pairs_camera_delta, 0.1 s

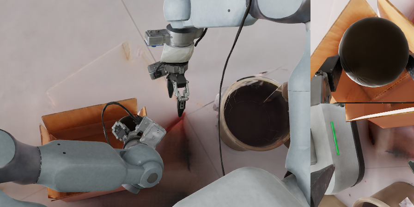R 57 9 1120, -3 83 56, -22 -55 81, 100. L -79 80 1159, -17 -21 96, 79 56 26, 72. Camera 1446, 0 -25 -97

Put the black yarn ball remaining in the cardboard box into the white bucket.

R: position x=-24 y=-2 z=-2 rotation rx=-2.7 ry=-0.7 rz=+0.7 grip=+1 | L: position x=+32 y=-12 z=-8 rotation rx=+0.8 ry=+1.6 rz=-1.0 grip=-40
